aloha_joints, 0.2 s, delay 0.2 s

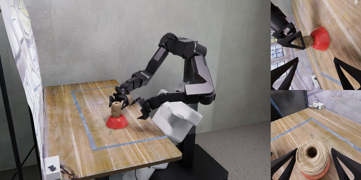R joints -42 -8 45 -56 -24 4 35, 577 166 129, 60 60 -53, 71 -71 0, 91. L joints 25 -53 -38 92 -47 -25 23, 478 267 123, 59 -59 -55, -39 39 -83, 98. Camera 996 1682 824, -33 -88 -34, -94 35 0
[0.432, -0.918, -0.669, 1.598, -0.814, -0.438, 0.409, 0.98, -0.738, -0.144, 0.789, -0.976, -0.417, 0.064, 0.603, 0.91]

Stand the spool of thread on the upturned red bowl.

[0.432, -0.918, -0.669, 1.598, -0.814, -0.438, 0.409, 0.99, -0.719, -0.120, 0.788, -1.041, -0.421, 0.054, 0.636, 0.92]
